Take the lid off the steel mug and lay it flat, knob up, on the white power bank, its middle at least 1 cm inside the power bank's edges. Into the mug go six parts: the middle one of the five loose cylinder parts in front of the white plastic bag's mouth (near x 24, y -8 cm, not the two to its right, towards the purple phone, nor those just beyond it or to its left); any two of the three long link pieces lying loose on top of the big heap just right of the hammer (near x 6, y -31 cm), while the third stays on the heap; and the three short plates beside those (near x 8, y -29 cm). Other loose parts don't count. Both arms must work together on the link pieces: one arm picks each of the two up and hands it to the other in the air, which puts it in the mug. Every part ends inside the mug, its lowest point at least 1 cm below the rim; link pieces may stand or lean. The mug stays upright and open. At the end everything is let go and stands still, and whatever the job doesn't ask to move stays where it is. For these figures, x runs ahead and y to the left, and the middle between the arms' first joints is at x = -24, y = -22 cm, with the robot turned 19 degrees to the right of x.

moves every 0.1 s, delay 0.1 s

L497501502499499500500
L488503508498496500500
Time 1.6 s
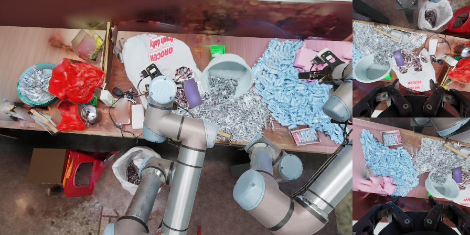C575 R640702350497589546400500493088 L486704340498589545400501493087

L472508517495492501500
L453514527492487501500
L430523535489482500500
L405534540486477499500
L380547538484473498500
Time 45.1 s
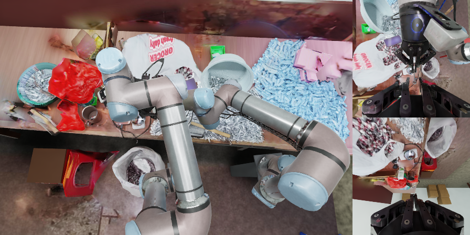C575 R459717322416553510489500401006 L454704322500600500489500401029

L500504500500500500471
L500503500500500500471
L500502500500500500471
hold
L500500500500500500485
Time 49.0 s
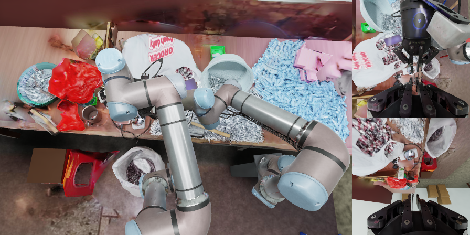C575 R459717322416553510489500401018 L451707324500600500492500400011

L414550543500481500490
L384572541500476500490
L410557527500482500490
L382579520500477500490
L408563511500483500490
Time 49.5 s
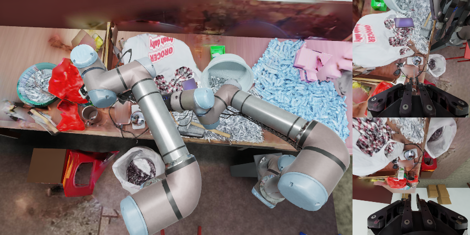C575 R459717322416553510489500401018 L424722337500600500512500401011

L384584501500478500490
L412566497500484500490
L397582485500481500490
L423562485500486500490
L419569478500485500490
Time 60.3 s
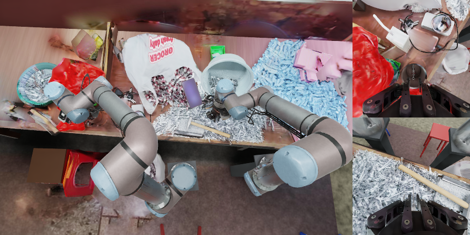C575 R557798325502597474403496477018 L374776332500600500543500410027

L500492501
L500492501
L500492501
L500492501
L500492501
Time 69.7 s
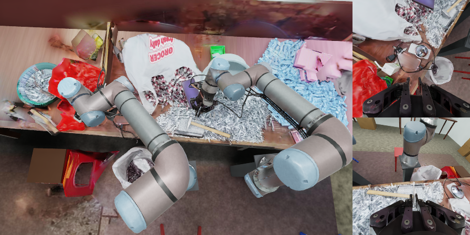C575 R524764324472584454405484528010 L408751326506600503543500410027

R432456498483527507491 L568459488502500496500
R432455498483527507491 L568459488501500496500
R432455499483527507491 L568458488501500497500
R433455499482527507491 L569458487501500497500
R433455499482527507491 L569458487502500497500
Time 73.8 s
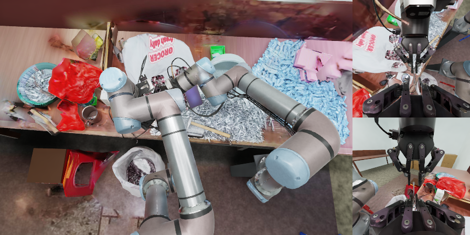C575 R469727324422550463457499590010 L462719321514599506543500409027

L500505500
L500505500
L500505500
L499505500
L499505500
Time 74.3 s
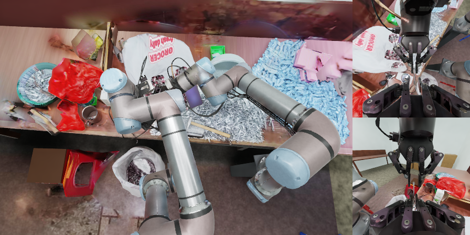C575 R469727324422550463457499590010 L462720321514599506543500409027

L499505500
L499505499
L499504499
L500503499500499500473
L500502500500499500473
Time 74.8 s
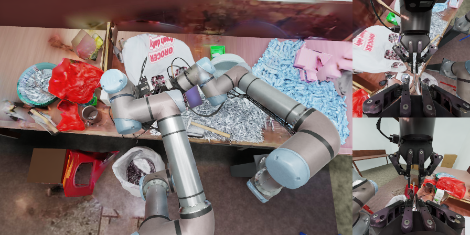C575 R469727324422550463457499590010 L462721321514599506543500409027

L500502500500499500473
hold
L500501500500500500487
L499501500500500500494
L499501500500500500494
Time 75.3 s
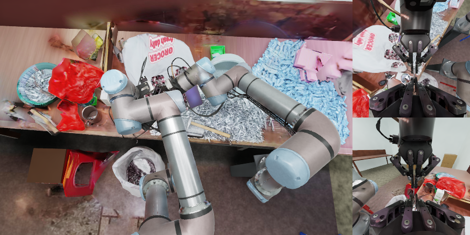C575 R469727324422550463457499590010 L462722321514599507543500410006

L499501500500500500494
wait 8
R500500500500500500514
R500500500500500500511
R500500500500500500511
R500500500500500500511
R500500500500500500506
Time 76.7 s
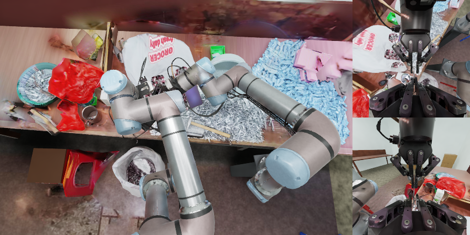C575 R469727324422550463457499590018 L462722321514599507543500410006

hold
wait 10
L495501504
L479505513500500502494
L454511526500500503494
L423520539500500505494
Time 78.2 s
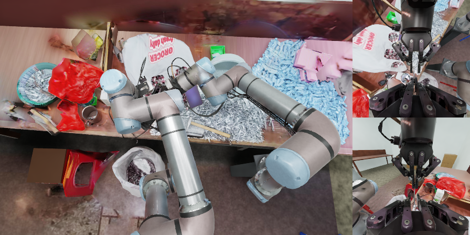C575 R469727324422550463457499590020 L459723323513599506543500410006

L391533547500500507494
L406529538500500506494
L384541534499500506494
L365555526498500507494
L388547517498500505494
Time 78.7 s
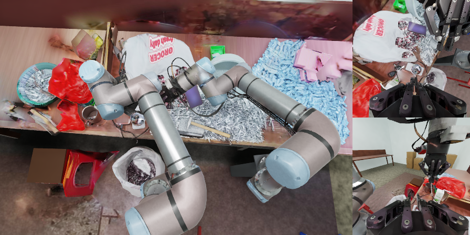C575 R469727324422550463457499590020 L430732335507600505543502410006

L372560508497500505494
L406546502498500504494
L393558493497500504494
L389565484497500504494
L411553485497500503494
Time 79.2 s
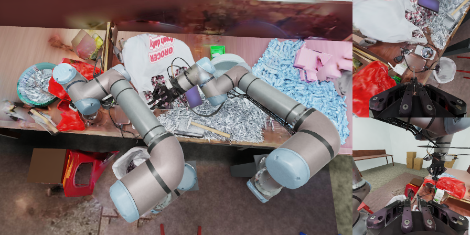C575 R469727324422550463457499590020 L396749337503600502543501410006

L415553480497500503494
L434542482498500502494
L454530486
L471518491
L484510495
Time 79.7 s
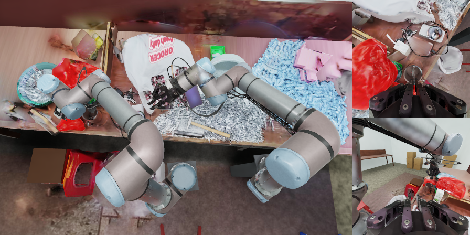C575 R469727324422550463457499590020 L375762332501600500543500410006

L491504498
L495502499
L497500500
L498500500
L498499500
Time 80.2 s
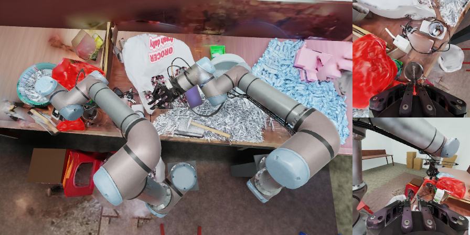C575 R469727324422550463457499590020 L373763331500600500543500410006

L498499500
L498499500
L498499500
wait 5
R503501504
R512505514501502499500
R526512530504504497500
R545520548506506495500
R566528564509507492500
R588535575510508490500
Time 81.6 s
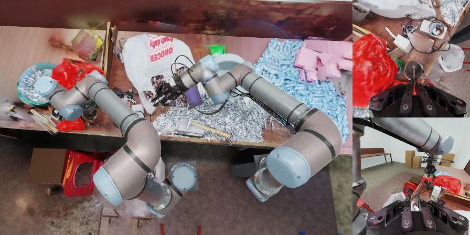C575 R474730330422553467459498591020 L373763331500600500543500410006

R610541581511508487500
R591533563508506490500
R605536560508505488500
R620539554507504487500
R598532540505503490500
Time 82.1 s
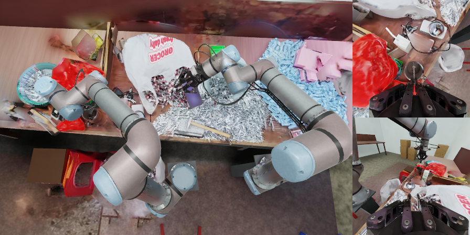C575 R505741354427565479466492594020 L373763331500600500543500410006

R615535536505502488500
R628537526504501488500
R604529518503500490500
R617531509501499490500
R624531497500498491500
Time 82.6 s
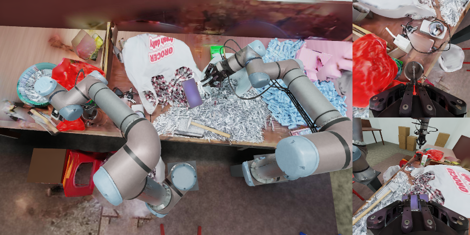C575 R540752363435574483466492594020 L373763331500600500543500410006

R599524494499498493500
R605523484498497494500
R604522474497496495500
R607520464496495496500
R603518457495494498500
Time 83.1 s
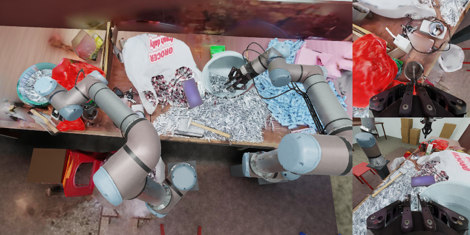C575 R573759359441578480463496593020 L373763331500600500543500410006

R591515453495494500500
R575511454496495501500
R558507460496495502500
R541504469497497502500
R525502479498498502500
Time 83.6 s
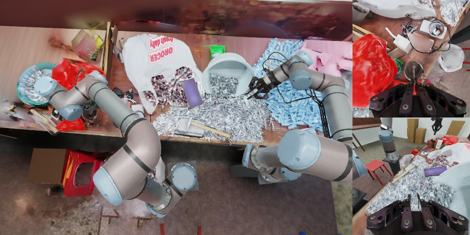C575 R597763346442577474458500591020 L373763331500600500543500410006

R514501488
R507501493
R504501497
R502501498
hold
